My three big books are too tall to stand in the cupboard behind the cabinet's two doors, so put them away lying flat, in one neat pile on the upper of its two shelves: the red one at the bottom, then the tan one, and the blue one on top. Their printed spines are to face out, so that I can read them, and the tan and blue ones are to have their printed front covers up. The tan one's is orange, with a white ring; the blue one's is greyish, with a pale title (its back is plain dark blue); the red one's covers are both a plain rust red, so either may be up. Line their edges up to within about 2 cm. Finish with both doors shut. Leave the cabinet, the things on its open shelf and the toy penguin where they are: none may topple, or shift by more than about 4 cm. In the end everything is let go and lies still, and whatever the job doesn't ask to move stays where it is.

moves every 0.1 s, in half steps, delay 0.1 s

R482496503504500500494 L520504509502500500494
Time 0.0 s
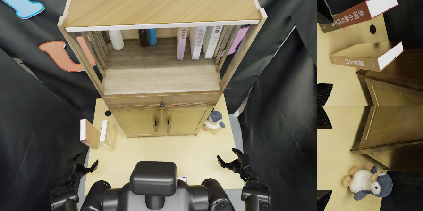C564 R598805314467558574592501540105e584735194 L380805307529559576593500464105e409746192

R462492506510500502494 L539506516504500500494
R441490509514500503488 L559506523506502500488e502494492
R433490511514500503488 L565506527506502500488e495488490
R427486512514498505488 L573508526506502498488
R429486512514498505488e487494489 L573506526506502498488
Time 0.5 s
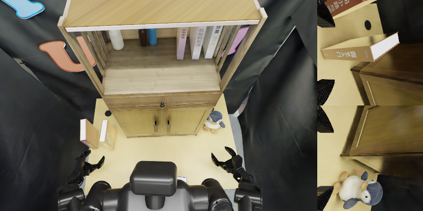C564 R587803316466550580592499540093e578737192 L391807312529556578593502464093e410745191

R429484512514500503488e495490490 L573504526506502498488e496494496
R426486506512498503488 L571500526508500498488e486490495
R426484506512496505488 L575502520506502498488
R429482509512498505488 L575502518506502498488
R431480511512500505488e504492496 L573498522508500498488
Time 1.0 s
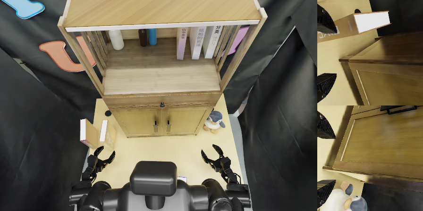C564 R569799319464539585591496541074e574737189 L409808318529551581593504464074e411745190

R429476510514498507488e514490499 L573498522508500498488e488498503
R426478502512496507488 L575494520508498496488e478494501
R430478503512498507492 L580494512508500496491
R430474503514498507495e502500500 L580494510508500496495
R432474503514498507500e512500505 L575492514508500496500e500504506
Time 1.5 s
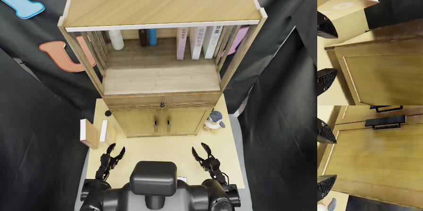C564 R552792321462527588591496541058e572737188 L426807323528544585594506466058e412746191

R428476498512496507500 L574488512510498497500e492502508
R432476499512498509500 L576486508510500497500
R434468501514498509500e500508506 L578488504510500497500
R434470501514498509500e509508510 L574484504512498497500
R430472499512498509500 L574482500512496495500e496504508
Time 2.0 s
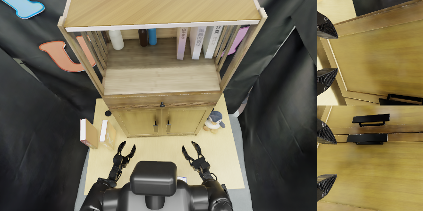C564 R535785322460514590591496541057e572738189 L444803326527535590595508468057e415748191

R430472501511500511500 L572482498512496493500e486504509
R432472507511500511500e493524518 L577482492512500495500
R433478513511500511500e501528526 L575478490512500495500
R442486531508498506500 L571474486514498491500e506508506
R457494552 L565472483516496491500e498508510
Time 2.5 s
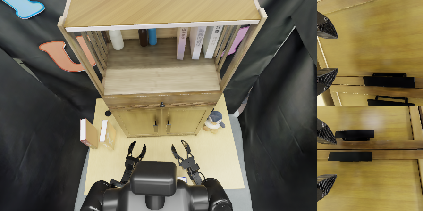C564 R519779323459502591591499541057e570743193 L462798325525522594596507473057e418749192

R480494537e514526535 L567472479516500491500
R493494514e529508523 L567470481517498489500
R496498500 L539484490508498492500
L534486496508498492500e487514521
L534478500512496491500e484520531
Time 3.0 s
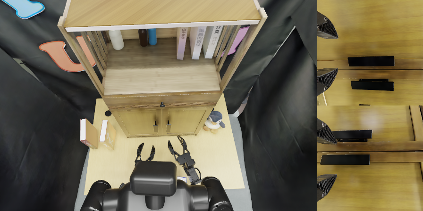C564 R515779329459501591591500541057e572748198 L475791321524508597597503476057e420751194

Re517500511 L544478498510500491500
Re519500511 L528488499506500494500
L513494511e491514524
L509498518e483516529
L511496519
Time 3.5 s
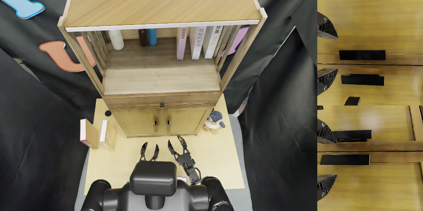C564 R515779329459501591591500541057e573747199 L481788322522501597597500478057e419755199

L509496514
L505500512
L505498512e487510523
L505500512e483510527
Re510500506 L507498510502500500500
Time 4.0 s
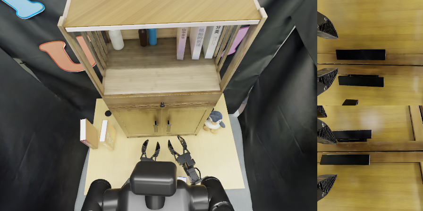C564 R515779329459501591591500541057e574747200 L482787326522501597597500478057e417757204

Re510500506 L508498508
L504500504
Le494502510
Le492502508
hold
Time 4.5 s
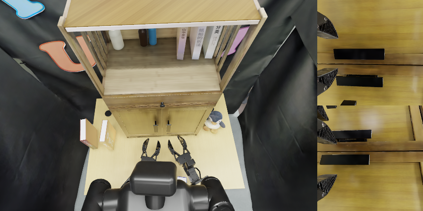C564 R515778329459501591591500541057e575747200 L483787327522500598598500478057e416758206

hold
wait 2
R493500516
R486500533502502500500
R482498549
R477500555
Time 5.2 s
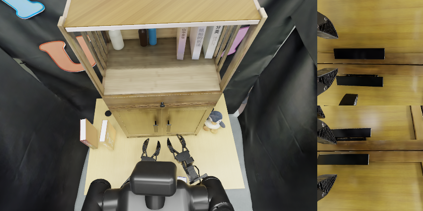C564 R513779333459500591591500541057e574750203 L483787327522500598598500478057e415759207

R477496553 Le485502513
R480496547500502500500 Le483502515
R482498539e500522540 L504498502
R484498535e508518540 L500498500
R489500519500498500494
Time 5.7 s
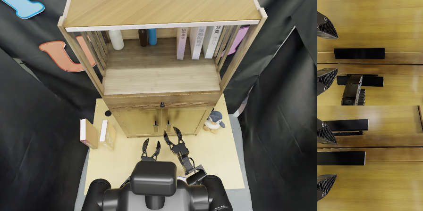C564 R508778345461500592592500539057e570757212 L483787327522500597597500478057e414759208

R496500506500500500494
R500504500500500500488
R500504500500500500488
R500502500500500500488
R498500500500500500488
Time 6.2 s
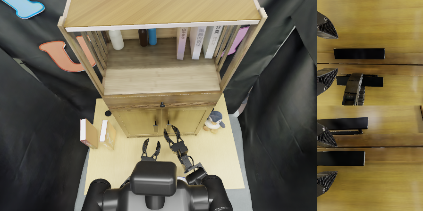C564 R507778347460500592592500540043e571758214 L483787327522500598598500478057e413759208

R498500500500500500488
R500500500500500500488
R500500500500500500488
R500500500500500500488
R500500500500500500488
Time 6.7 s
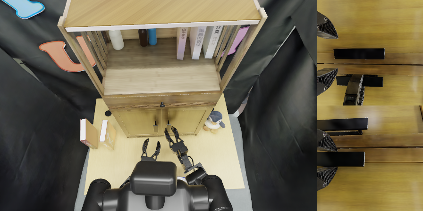C564 R507778347460500592592500540029e571758214 L483787327522500598598500478057e413759208

R500500500500500500494
R500500500500500500494
R500500500500500500494
R500500500500500500504
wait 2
R502500492500498500500 L505500518
R503500484500496500500 L510500535
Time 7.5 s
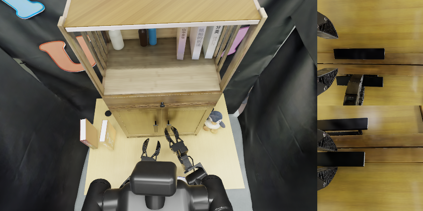C564 R507778346460500592592500540029e571757214 L483787328522500598598500478057e414759209

R508500458500488500500 L516496549
R515500439500484500500 L517496557
R521500431500482500500 L515496555
R523502433500482500500 L511496551e506518548
R529502435500482500500 L510498543e498514546
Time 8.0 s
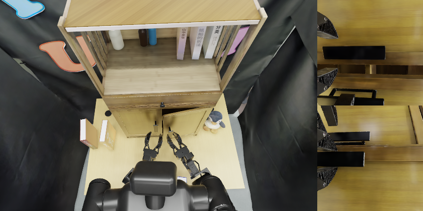C564 R510778335449500586586500551029e580751209 L487787340522501598598500478057e418763216

R531502435498482500500 L510496537
R535504438498484498500 L507500518502500498494
R539504440500484498500 L504500506500500498494
R543504442500482500500 L502502500500500500488e485500513
R545504444498482500500 L502498500500500500488e481500517
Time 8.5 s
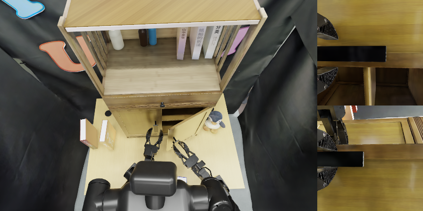C564 R519778319436499577577500564030e592739206 L488787345521500598598499479052e418765223

R549506448498482498500 L504498500500502500488
R551506450498482498500 L504500498500502500488
R554506455498482498500 L498500492500504500488
R556506457498482498500e528468509 L497500484500506500488
R558506461500482498500e523474513 L492502458500514500488
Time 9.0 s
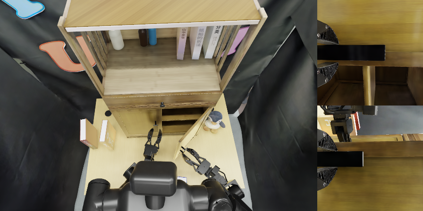C564 R531778307424499565565500576029e603729208 L488787345524500597597499476033e415765224

R562506465500482498500 L491502437500522500488
R564508469498482498500 L486502429500524500488
R563508473498482498500 L481502431498524500494
R565508477498484498500 L477502433498524500494
R567508481498484498500 L473502433500524500494
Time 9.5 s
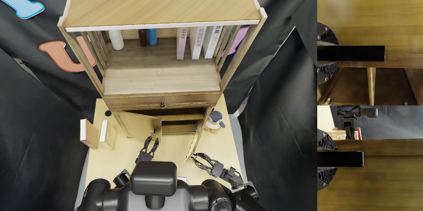C564 R547777300415499552552500585030e609723214 L484787330542499591591499458030e400757219

R567508485500482498500 L467502436500524500504
R567506489500482498500 L463502438498524500500
R566506495498482498500 L459502442498524500500
R566506497498482498500 L457504444498524500500
R568506503500482498500e497522524 L453504448500522502500e452452504
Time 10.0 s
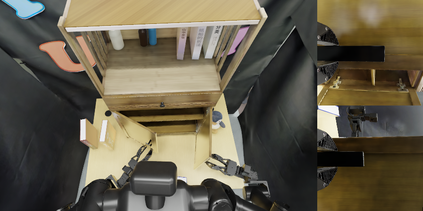C564 R564778297407499538538500593030e613722223 L476786314561499579579499439030e384746218

R568506507500482498500e495528526 L450504451500522502500e456454506
R554506509500486498500 L444504455498524500500
R540506508500490498500 L442504457498524502500
R522506505500496498534 L440504463498522502500
R508504502498500498534 L438504467498522502500
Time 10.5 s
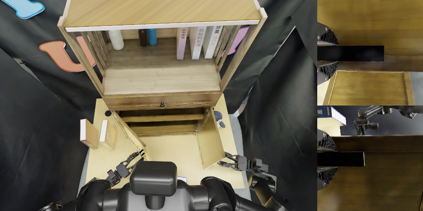C564 R577778299403500526526499597032e612727229 L463786302577499564564499423030e373734222

R500502498498500500526 L435504471500522502500
R500500498500500500510 L433506475500522502500
L431506479500522500500
L429506482498522502500
Re506494508 L428506488498522502500
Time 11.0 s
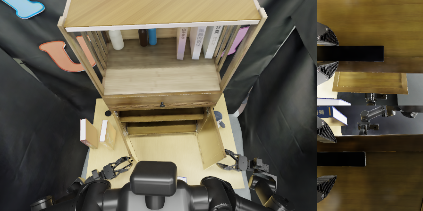C564 R578778299403500526526499597062e612727229 L447786294589498545545499411030e368728227

Re505492510 L434506493500520502500e495496514
L456506500500512502500
L464504504500510504500
L462504504498510502500
L462504506498508502500
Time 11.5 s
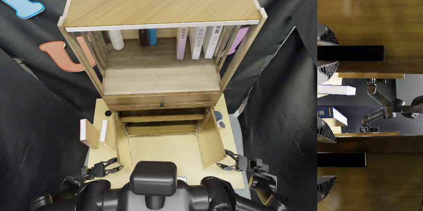C564 R578778299403500525525499597062e613726230 L434786292595498530530500405030e367728231

L468504506498506502500
L476504507500504502500
L480504507500502502500
L482504507498502502500
L482504507
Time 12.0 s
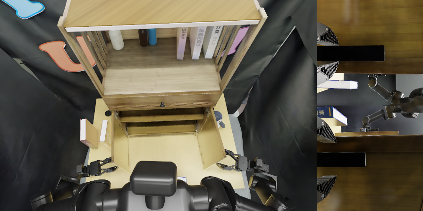C564 R578778299403500526526499597062e613726230 L429786292597499524524500403030e367728232

L484504507498502502500
Re505494510 L482504507
Re505494510 L484502509498502502500
R498504498 L488502507
L492502508498498500533
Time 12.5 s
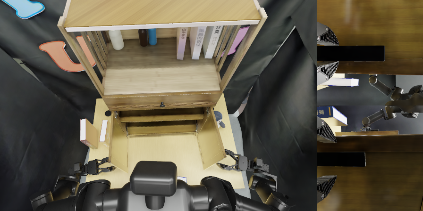C564 R578778299403500526526499597062e613726231 L426787292598499521521500402030e367728233

L494502508500498500533
L496500506500498500525
L496500506500498502509
L496498506
L498498504
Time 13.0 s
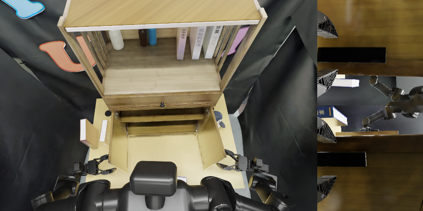C564 R578779299403500526526499597062e613726231 L425787292598500521521499402061e367729233

hold
hold
hold
hold
hold
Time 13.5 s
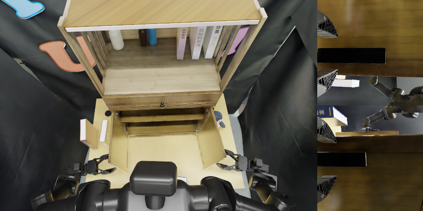C564 R578779299403500526526499597062e613726232 L425787293598500522522500402061e367728234

hold
hold
hold
L500500498
L500498498
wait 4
R520500499500500500524 L480500497500500500524
R540500498500500500524 L460500494500500500524
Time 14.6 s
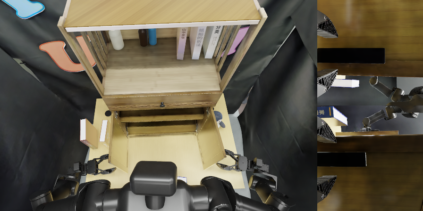C564 R579779299403500525525499597064e613726232 L424787292598500521521500402064e366728234

R550504502498504498518 L442502497498498500518
R552508507496510494507 L434504499496496502507
R532526506491520488500 L434506503492486504500
R514542505485528483500 L434508507490480505500
R493552480485524487500 L433512511486476509500
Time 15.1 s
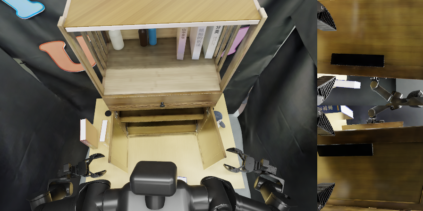C564 R589782301407508536537501593086e613725231 L409787292596502528528496404085e366726233

R482556461486520491500 L435514517482470509500
R474556451486516495500 L445518515480470509500
R471550448488514497500 L455520514480470509500
R471546448490512500500 L459520516482468509500
R469544446490510500500 L463520514482470509500
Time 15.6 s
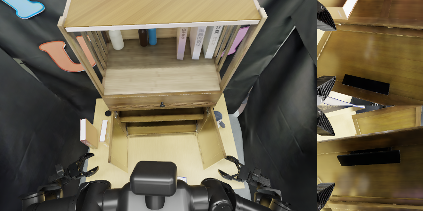C564 R585795292415519550552507585086e613722224 L394791298584516552554485417085e362716233

R469544448490510500500 L465520514482470509500
R467540448490508500500 L465520516482470509500
R465538448490506498500 L469520514482468509500
R465536448490504498500 L471522515482468509500
R463534448490502498500e482506467 L475520511482470509500
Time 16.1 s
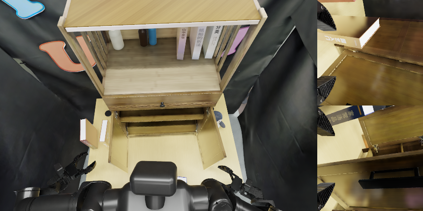C564 R577806280420525554558513580086e610724217 L384796303562532571578480441085e359705238

R458534450492500496500e482504469 L475520513484470509500
R456530458492496496500 L477518511484470509500
R450528461492488496500 L477518511484468509500
R452528466496476498500 L477518511484468509500
R457526472502468500500 L479518511484470509500e502472540
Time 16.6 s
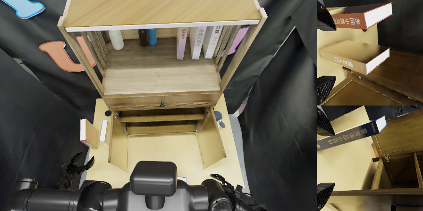C564 R565814268417532546553516584086e607726213 L377801308535548580594482470085e358696245

R473528485508466500500 L481516511484470509500e504474542
R483528489512466501500 L483516511485470511500
R482532499516468503500 L483516513485468511500
R476534503518468503500 L485516515485468511500
R465532518516476503500 L487516521487472511500
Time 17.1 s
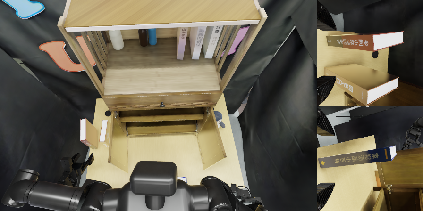C564 R558821262406527519523509597086e601739219 L370805311504562579600491501085e359691253

R461524526514484503500 L491516526492478510500
R463518520510488502500 L493514526494482506500
R479510511506494500500 L497508514496488502500
R482506507e486510493 L499508514
R480506503e487506487 L497514516
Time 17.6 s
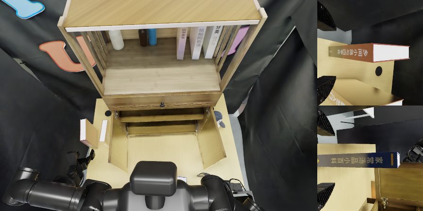C564 R550826265404525510510500599086e593749226 L368809315488567573598498518085e359690254

R478504507 L497512518
R484504503 L497510514
R486502501 L497510512
R488502501 L498508510500498502500
R486502501 L498508508
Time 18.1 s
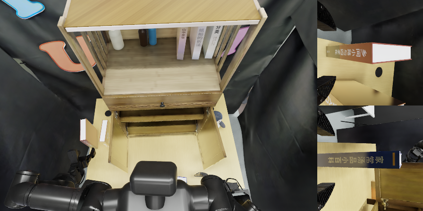C564 R546827266404525510510500599086e592750225 L367812318487567573598499519085e358693252

R486504499 L500508508
R488502499 L498508508
R492502502 L500504506
hold
hold
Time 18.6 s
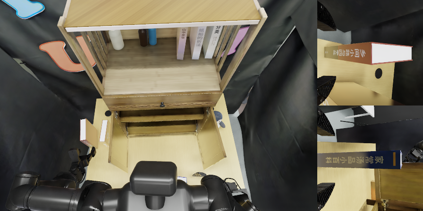C564 R544827267404525510510500599086e591751224 L367813320486567573598499519085e358696249

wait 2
L495514514
L493526528
L490534544
L487536553
L483534559
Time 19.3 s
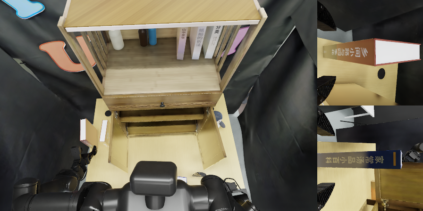C564 R543828267404525510511500599086e591751224 L366820325487568572598500518085e359704242

L483534563504496500500
L490516544
L494508532
L495516526
L497512516500498500460
